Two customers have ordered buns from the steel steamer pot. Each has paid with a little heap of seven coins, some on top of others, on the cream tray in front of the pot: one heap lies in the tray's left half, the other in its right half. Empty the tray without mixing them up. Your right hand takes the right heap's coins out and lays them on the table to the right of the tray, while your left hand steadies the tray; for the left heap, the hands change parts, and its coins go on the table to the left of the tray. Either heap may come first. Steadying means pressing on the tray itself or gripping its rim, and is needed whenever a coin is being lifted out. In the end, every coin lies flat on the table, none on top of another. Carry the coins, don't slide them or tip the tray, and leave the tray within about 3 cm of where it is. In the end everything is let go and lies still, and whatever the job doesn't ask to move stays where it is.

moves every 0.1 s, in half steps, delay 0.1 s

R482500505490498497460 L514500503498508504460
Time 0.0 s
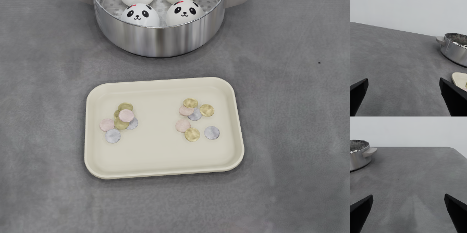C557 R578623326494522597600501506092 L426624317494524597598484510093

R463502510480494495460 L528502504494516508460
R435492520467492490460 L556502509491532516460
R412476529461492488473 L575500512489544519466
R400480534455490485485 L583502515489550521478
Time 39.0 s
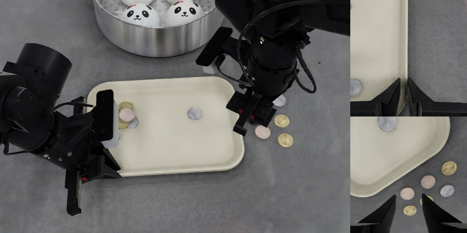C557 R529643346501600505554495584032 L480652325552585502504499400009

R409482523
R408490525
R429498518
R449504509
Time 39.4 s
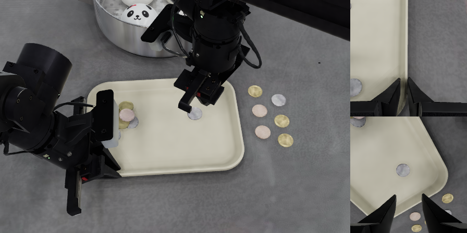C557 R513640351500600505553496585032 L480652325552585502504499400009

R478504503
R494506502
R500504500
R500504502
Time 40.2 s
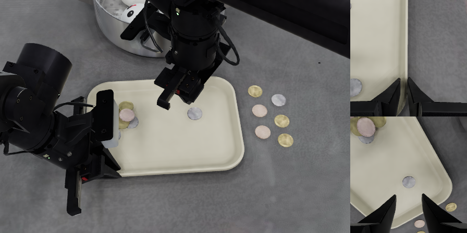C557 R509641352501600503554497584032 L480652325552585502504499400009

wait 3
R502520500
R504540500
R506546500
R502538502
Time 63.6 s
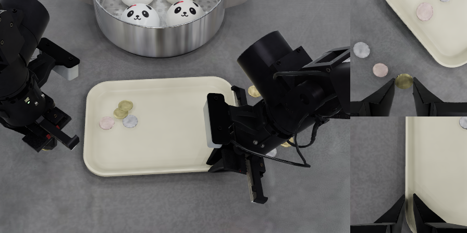C557 R514652327448585498497501600009 L451648334508600501572495430023

L486540499504528498500
L496528504502514498500
L502516504500506498514
L502510502500502498510
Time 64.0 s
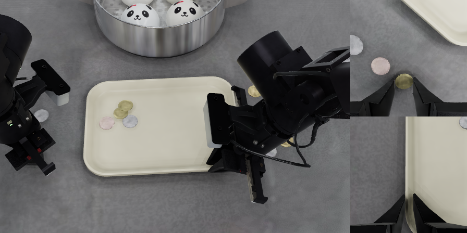C557 R514652327448585498497501600009 L449654333508600502563497422026

L502490502500502498506
L502472502
L519450511500518498500
L535440518500534498500
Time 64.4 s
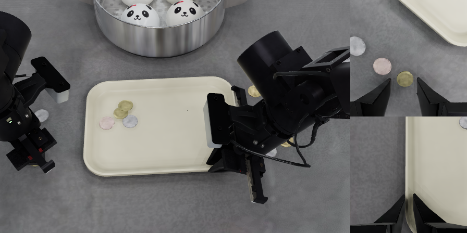C557 R514652327448585498497501600009 L449651334508600502562497422033

L562448530498548498500
L580464535496554498500
L590482539494558500500
L592488541494558500500
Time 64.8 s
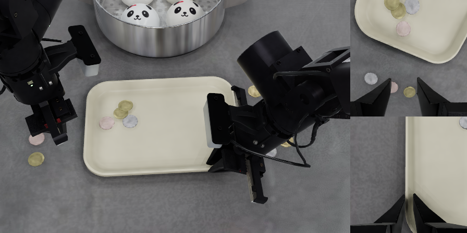C557 R514652327448585498497501600009 L461641342509600502538498407033

L570498532496546500500
L551504519496534500500
L524504507496518500500
L508504500496508500500
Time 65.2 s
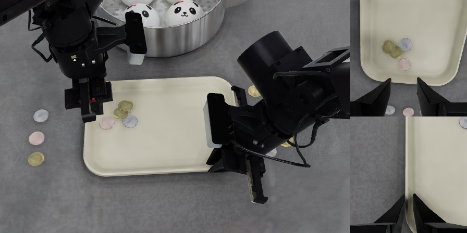C557 R514652327448585498497501600009 L474640348509600498513497401033

L502504498
L502504500
L502504498
L500504498
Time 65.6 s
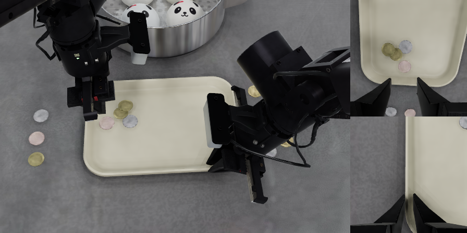C557 R514652327448585498497501600009 L474640348508600498511497401033

L502504498
hold
hold
hold
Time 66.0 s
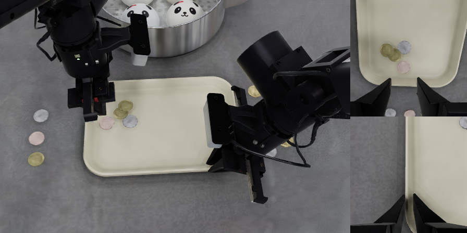C557 R514652327448585498497501600009 L474641348509600497510496401033

hold
L498520500
L496538500
L498546502
L500542504
L500538504
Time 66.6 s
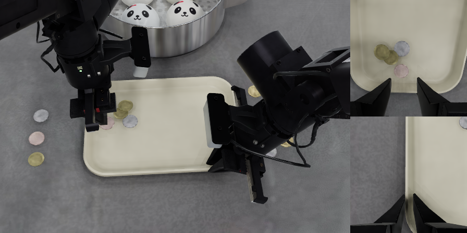C557 R514652327448585498497501600009 L474647347508600495510495401033

L500536504
L502534502
L502530502
L500520502502500498484
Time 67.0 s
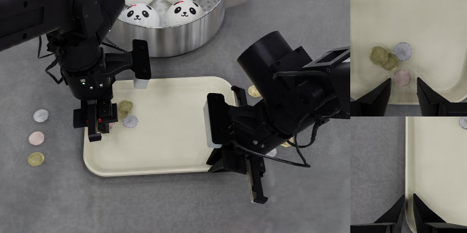C557 R514652327448585498497501600009 L474653347508600496510495401033

L500512504502500498484
L500508498498500500490
L498506494498502502494
L498484494498502500494
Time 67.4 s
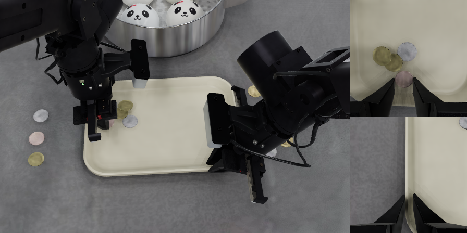C557 R514652327448585498497501600009 L474654349510600498510497401023

L500464496498500500494
L500458496498500500504
L500460500
L500478498
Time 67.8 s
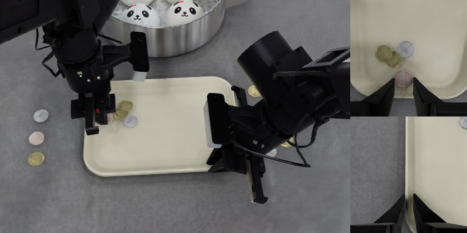C557 R514652327448585498497501600009 L474649348509599496510495401023

L500490498
L500494498
L500494500
L500494500
L500494500
L500496500
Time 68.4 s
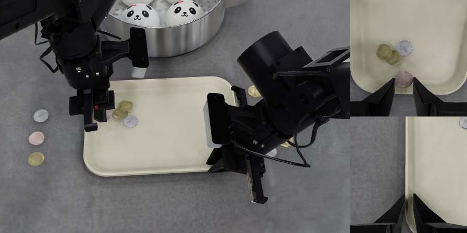C557 R514652327448585498497501600009 L474647348509599496510495401023

hold
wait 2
L486494507500488500500
L469488514500474500500
L446488527500458500500
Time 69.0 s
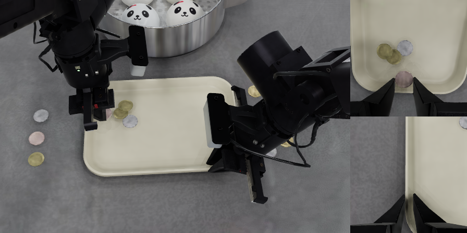C557 R514652327448585498497501600009 L473647348510599496513495401023

L432492536502448502500
L432510538502442502500
L436526536502442502500
L458540526502452502500
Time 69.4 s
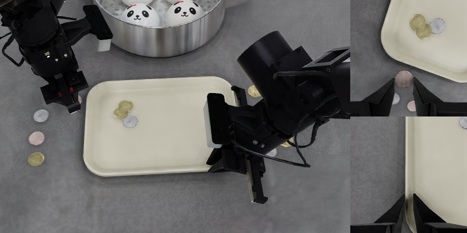C557 R514652327448585498497501600009 L461646354510599499544495410023

L477550515500460502500
L492542508500478502500
L496532508502490502500
L496520506502496502514
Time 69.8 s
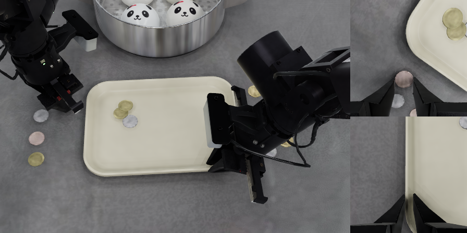C557 R514652327448585498497501600009 L457653356510599501561495421023

L496512506502498502510
L496492506500498502506
L496476504
L510458501500482502500
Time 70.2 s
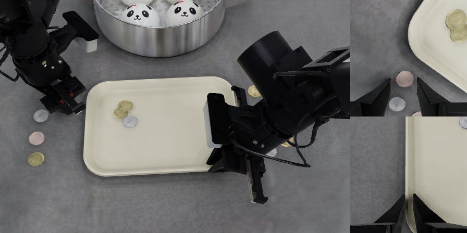C557 R514652327448585498497501600009 L457653357510599502561495421033

L526446496500466502500
L554448493502452502500
L573458488500446504500
L583474485500442504500
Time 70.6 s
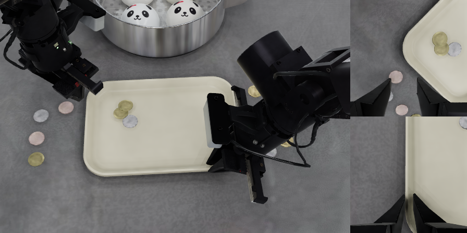C557 R514652327448585498497501600009 L464644356510599504576495435033

L583484487500438504500
L565496492500448504500
L544504497500460504500
L518506501500478504500
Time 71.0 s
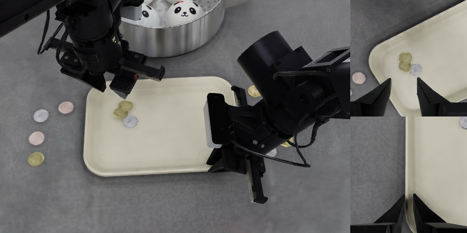C557 R514652327448585498497501600009 L480640352509600505592494461033

L500506506502488504500
L494504508502496504500
L494504508
L494504508
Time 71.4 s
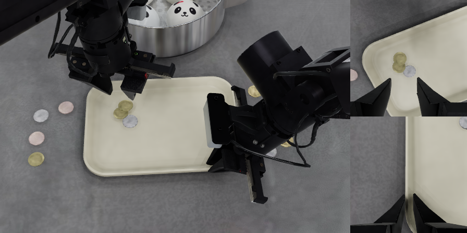C557 R514652327448585498497501600009 L481640352508600505594494467033

L496504508
L496504506
L498502504
hold
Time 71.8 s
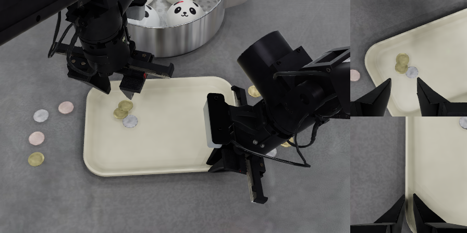C557 R514652327448585498497501600009 L481641352506600505595496468033

hold
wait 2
L501518510
L503538520
L503546518
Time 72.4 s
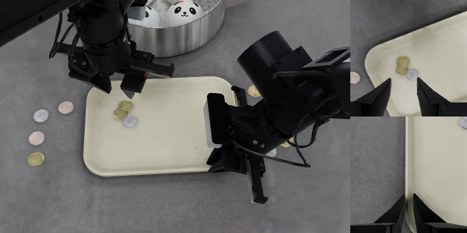C557 R514652327448585498497501600009 L481644354506600505595496468033

L501542512
L500536506
L500538500
L500534498
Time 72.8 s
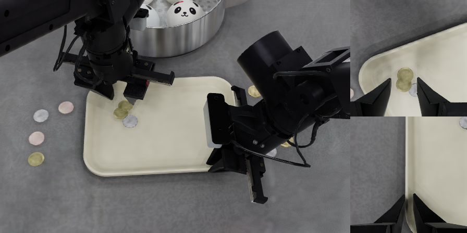C557 R514652327448585498497501600009 L481651356506600506595496469033

L502532498
L502520500502502500484
L502514500502502500484
L504510498500502500490
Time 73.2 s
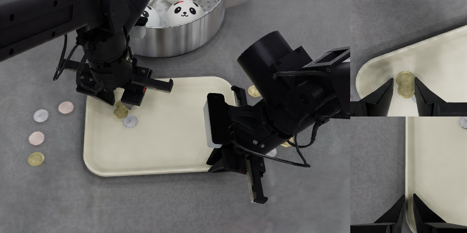C557 R514652327448585498497501600009 L480654356504600507595498469023

L508506496498502498494
L508486496498502498494
L508466496498502498494
L504462494498502498504
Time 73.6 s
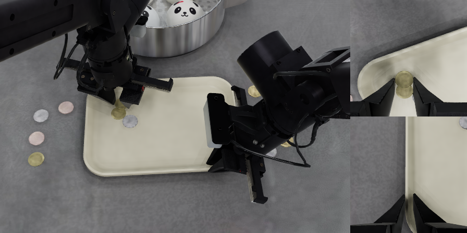C557 R514652327448585498497501600009 L480652357504600507595498469023

L502464492
L504476492
L504486494
L504494494
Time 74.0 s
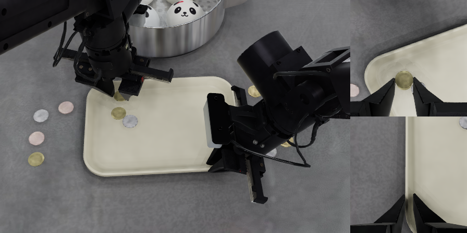C557 R514652327448585498497501600009 L480648356504600507595498469023

L504494494
L504494496
L504494494
L504496496
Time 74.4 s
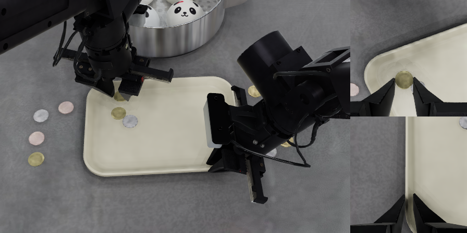C557 R514652327448585498497501600009 L480648356505600507595498469023

L502498498
hold
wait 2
L469494488500488500500
L439486478500478500500
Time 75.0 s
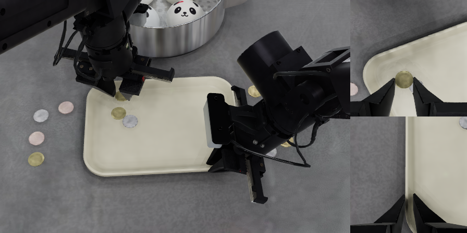C557 R514652327448585498497501600009 L480647354505600506595497469023

L399492472500460500500
L376506471502450500500
L401534476502454500500
L440552490504464500500
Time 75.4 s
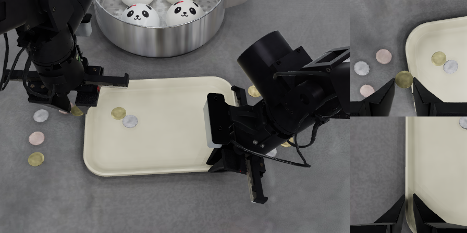C557 R514652327448585498497501600009 L459648348503600506600497495023

L480548503504480500500
L494530508504490500500
L498516508504496500514
L498512504500496500510
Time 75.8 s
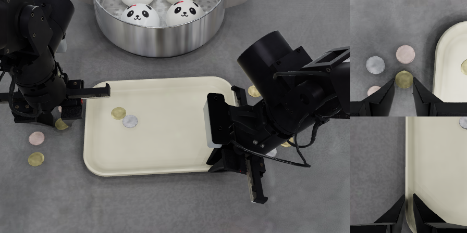C557 R514652327448585498497501600009 L457654347504600508600496503026

L498492502500498500506
L498474502
L522448505500482502500
L546430509500468502500
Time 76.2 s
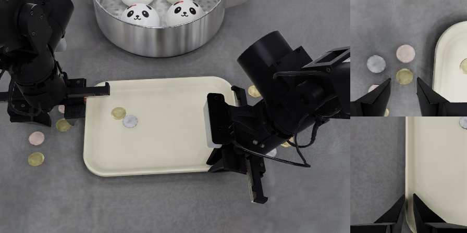C557 R514652327448585498497501600009 L458650348504600508600496505033

L586442509500454502500
L604464508498446502500
L590490503496454504500
L562500502496462504500
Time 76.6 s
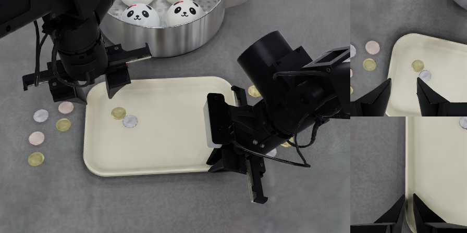C557 R514652327448585498497501600009 L478640350503600509595495529033

L524504503498476506500
L500506504500486506500
L490506503500494504500
L492504504
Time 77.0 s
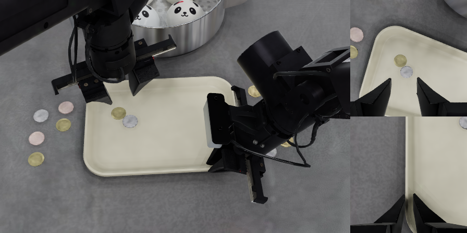C557 R514652327448585498497501600009 L481640350501600508592496538033

L494504502
L494506502
L494504502
L496504502
hold
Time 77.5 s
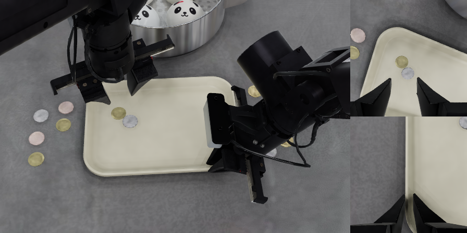C557 R514652327448585498497501600009 L480641351500600508592497539033

hold
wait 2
L494520504
L487538509
L491544510
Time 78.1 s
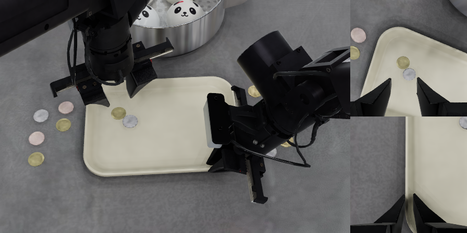C557 R514652327448585498497501600009 L480643350499600507592498540033

L495540510
L500536508
L504536504
L502532504
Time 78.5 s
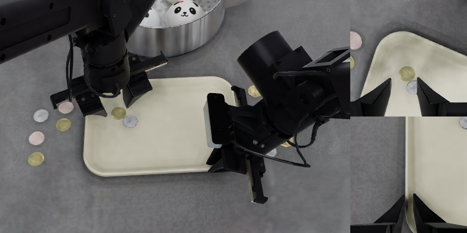C557 R514652327448585498497501600009 L478651351499600507591498541033

L502528504
L504516504502502500484
L504514504502502500484
L506510506502502498490
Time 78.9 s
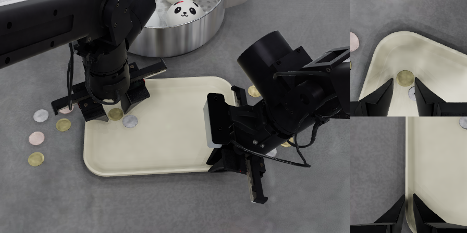C557 R514652327448585498497501600009 L477654351498600507591499541023

L508506504502502496494
L508486504502502496494
L508466504502502496494
L508460504500502496504
L506460500
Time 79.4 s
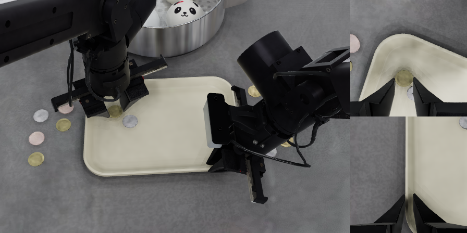C557 R514652327448585498497501600009 L478650352498600508591498540023

L504476498
L504486498
L504492498
L506492500
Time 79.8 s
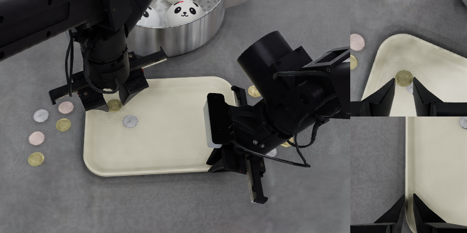C557 R514652327448585498497501600009 L478648352498600508591498540023

L506492500
L504492500
L504492500
L502496500
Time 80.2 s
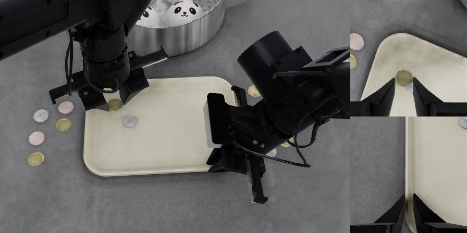C557 R514652327448585498497501600009 L478648352499600508592497540023

hold
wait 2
L473492484
L446486467
L411494449
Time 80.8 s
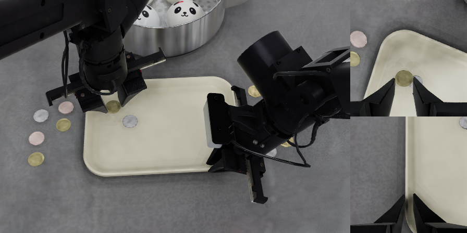C557 R514652327448585498497501600009 L474646348500600507592498539023

L391508440
L417536453
L451554475
L484548493
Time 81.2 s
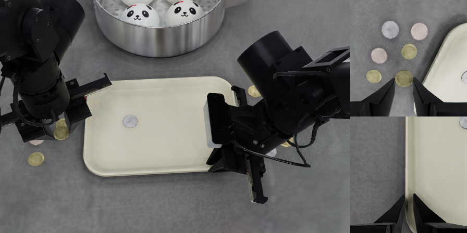C557 R514652327448585498497501600009 L457651338499600507592498540023

L498530502
L502514508504502500514
L502512502502502500511
L500492500500500500506
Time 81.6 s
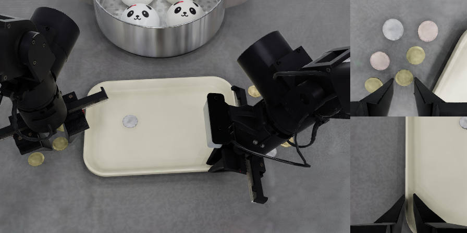C557 R514652327448585498497501600009 L457654339500600509592496539033

L500474498
L518454505
L535442510
L563450520
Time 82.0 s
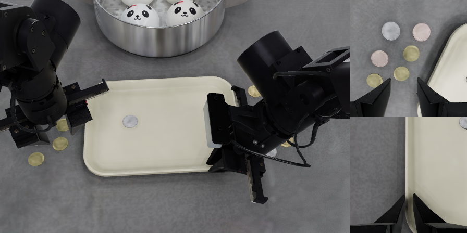C557 R514652327448585498497501600009 L459648340500600509592496539033

L577466523
L587484525
L589490525498496504500
L569500520498496504500
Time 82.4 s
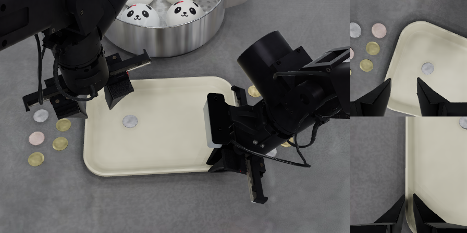C557 R514652327448585498497501600009 L477640346502600509593495538033

L547506515498496504500
L518508507498496506500
L502506502500496504500
L496506500
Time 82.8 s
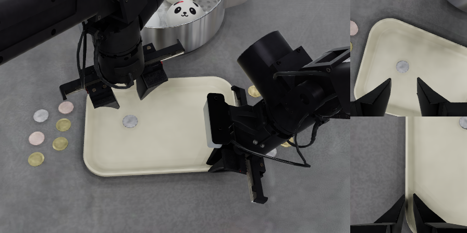C557 R514652327448585498497501600009 L484641348501600509592496538033

L496506500
L496504500
L498504500
L498504500
hold
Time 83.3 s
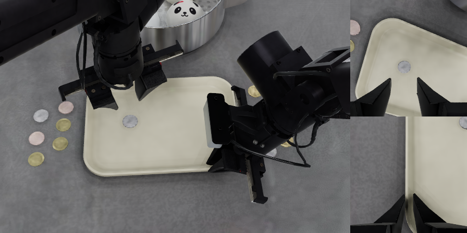C557 R514652327448585498497501600009 L483641348500600509592497539033

hold
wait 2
L500520500
L500540500
L500546502
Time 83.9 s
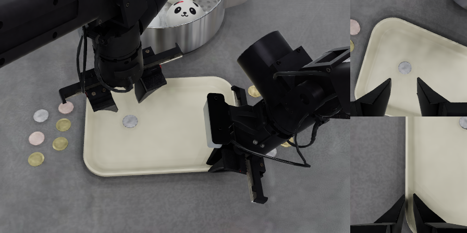C557 R514652327448585498497501600009 L483644348499600508592497539033

L502540504
L502536504
L500536502
L500534502
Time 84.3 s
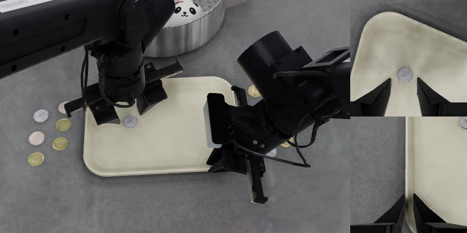C557 R514652327448585498497501600009 L483652348499600508592497539033

L500530504
L500518504500500500484
L500514504500500500484
L504510504500500498490
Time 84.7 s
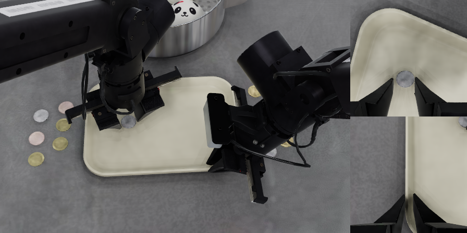C557 R514652327448585498497501600009 L483654347498600509592498539025

L506508504500500496494
L506488504500500496494
L506468504500500496494
L506460502498500498504
L502462498
